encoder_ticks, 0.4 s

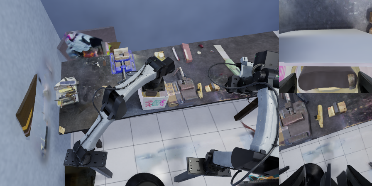R joints -11 78 98 -83 -7 -5, 283 -347 303, 47 3 -88, -6 -100 -7, 49. L joints -44 142 145 -89 -9 -51, 366 -10 111, 14 6 -99, 13 -99 -4, 72. Camera -142 26 927, 51 3 -86, 7 -100 0
1917,2934,3167,1102,1970,1988,49,1548,3665,3695,1036,1951,1466,72

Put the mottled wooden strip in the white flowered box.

1960,2989,3135,1136,2007,2175,40,1567,3496,3602,1044,1980,1488,98
